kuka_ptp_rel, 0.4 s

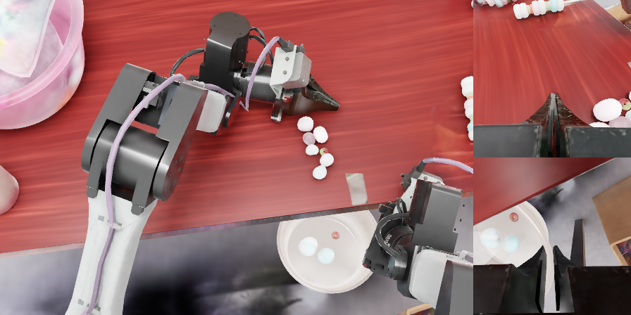R joints -15 82 11 6 -10 7, 191 -205 -64, 44 6 -89, -28 -94 -21, 8. L joints -21 143 79 46 78 23, 408 -140 17, -17 -98 -6, -98 17 -10, 0. Camera -8 -8 860, 36 2 -93, 1 -100 -2

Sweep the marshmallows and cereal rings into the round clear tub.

R: GRIP(0.0)
L: PTP_REL {A1 -1.24, A2 -1.45, A3 -4.29, A4 3.99, A5 0.23, A6 -1.00}
